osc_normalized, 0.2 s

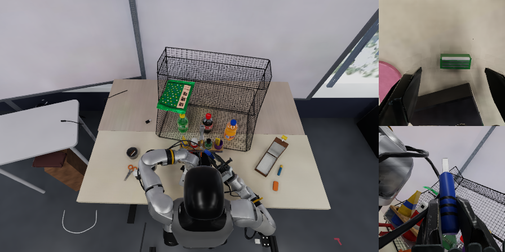R 242 -49 208, 60 66 44, 38 -73 57, 16. L 214 33 36, -1 -1 -100, 41 91 -2, 66. Camera -150 38 1027, 55 1 -83, 0 -100 -1

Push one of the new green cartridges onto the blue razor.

[0.000, 0.000, 0.000, 0.000, 0.000, 0.000, 1.00, 0.002, -0.005, -0.087, 0.000, 0.000, 0.000, -0.62]
